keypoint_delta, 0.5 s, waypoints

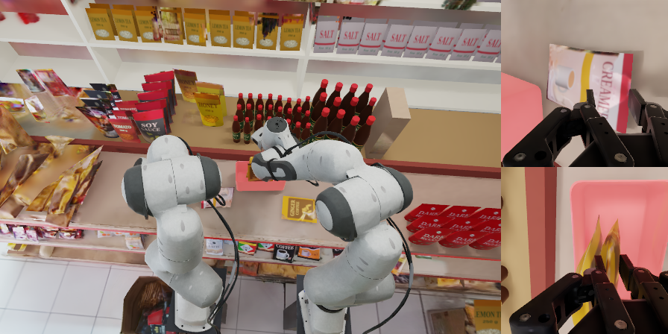R 83 1116 645, -2 99 11, 1 11 -99, 21. L -207 1198 537, 55 83 4, -83 55 -7, 40. Camera 1250, 1 87 50, 100 -1 0

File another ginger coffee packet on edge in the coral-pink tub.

R500470495500499506500501494 L498500497504497503497502503
